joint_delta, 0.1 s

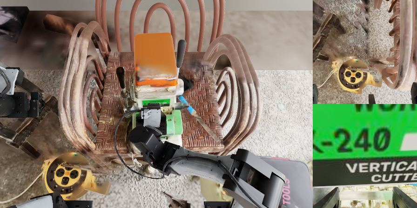R joints 60 99 52 20 55 22, 329 -10 566, 97 4 -26, 4 -100 0, 55. L joints 14 76 98 -83 6 11, 276 359 708, 49 1 -87, 2 -100 -1, 98. Camera -26 -34 1268, 48 1 -88, 1 -100 0

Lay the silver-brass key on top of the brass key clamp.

R494522497536483479493
